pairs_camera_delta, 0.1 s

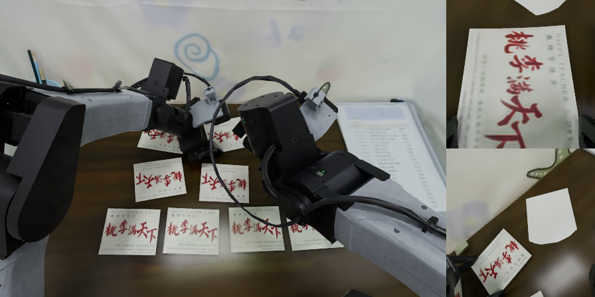R 98 -32 511, 12 -37 92, 79 60 14, 98. L -24 -32 669, 64 20 74, 27 85 -46, 89. Camera 580, 6 -49 -87

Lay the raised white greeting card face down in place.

R: position x=-4 y=+1 z=-1 rotation rx=+0.8 ry=-4.1 rz=+2.3 grip=+1 | L: position x=+2 y=-9 z=-14 rotation rx=+0.5 ry=+0.7 rz=-1.5 grip=-3
